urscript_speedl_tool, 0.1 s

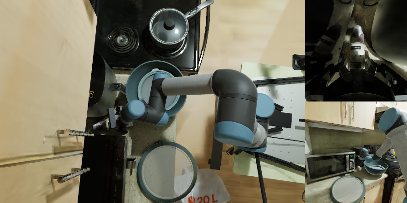R -180 1293 98, -37 92 -14, -19 7 98, 68. Camera 1325, 0 99 16, 100 0 0

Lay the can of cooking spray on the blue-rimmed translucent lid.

speedl(in_tool([-0.002, -0.002, 0.011, 0.00, 0.00, 0.00]), a=5)
rq_move(49)
